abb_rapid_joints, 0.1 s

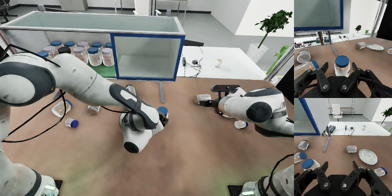R joints 20 -31 7 -165 -86 163 104, 404 -330 261, 75 -1 -66, 2 -100 4, 88. L joints -35 32 -30 -121 131 124 -144, 409 -54 142, 84 -41 -36, -44 -90 0, 87. Camera -144 34 822, 71 -1 -71, 2 -100 3
T_ROB_R: MoveAbsJ [20.0,-31.2,7.4,-164.7,-86.3,163.1,103.9], vmax, fine, tool0;
T_ROB_R: g_MoveTo 87.8;
T_ROB_L: MoveAbsJ [-35.4,31.9,-30.4,-121.0,131.4,124.1,-144.0], vmax, fine, tool0;
T_ROB_L: g_MoveTo 87.2;

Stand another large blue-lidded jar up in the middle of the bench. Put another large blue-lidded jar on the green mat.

T_ROB_R: MoveAbsJ [20.0,-30.8,7.5,-164.5,-86.3,163.1,104.0], vmax, fine, tool0;
T_ROB_L: MoveAbsJ [-35.8,38.4,-28.3,-113.1,133.3,126.5,-142.1], vmax, fine, tool0;
T_ROB_L: g_MoveTo 87.6;
